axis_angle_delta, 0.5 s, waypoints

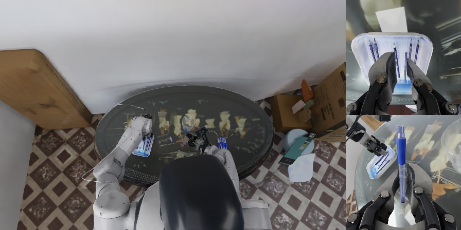R 431 -38 153, 57 78 -27, 60 -62 -51, 8. L 458 215 43, 4 -1 -100, -14 -99 0, 14. Camera 19 53 1379, 41 0 -91, 3 -100 2

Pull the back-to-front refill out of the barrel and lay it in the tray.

right position: 0.0 0.0 0.0; gripper: 0.0
left position: -0.5 0.9 0.5; rotation: -0.08 0.75 0.66 3.1
